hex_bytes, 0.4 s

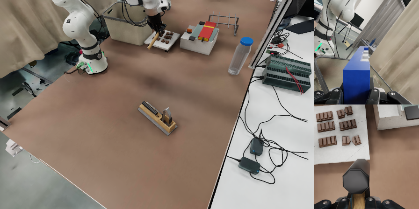R -8 625 1037, 17 95 27, 84 1 -55, 19. L -9 523 1387, -96 13 -25, -27 -60 75, 33. Camera 851, -3 81 59, 100 3 0

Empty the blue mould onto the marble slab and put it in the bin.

80A8087FF800800800FEC8A28F1A49714590A83FE8
